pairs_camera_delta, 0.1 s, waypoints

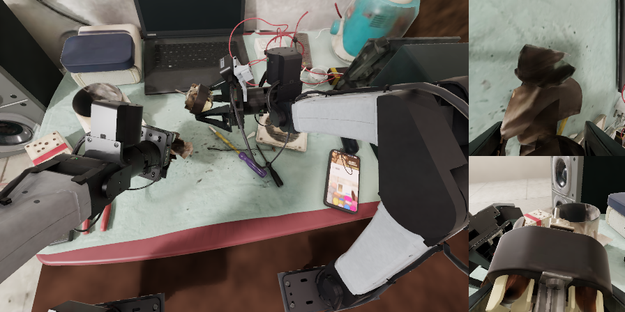R -70 -111 469, -100 8 3, -5 -86 50, 62. L -157 -21 507, 17 -21 96, 25 -94 -24, 55. Camera 533, 6 -46 -89

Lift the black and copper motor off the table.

R: position x=+5 y=-2 z=-24 rotation rx=+1.4 ry=-2.0 rz=-0.7 grip=-41 | L: position x=-1 y=+4 z=+10 rotation rx=+0.0 ry=-1.4 rz=+0.7 grip=-40
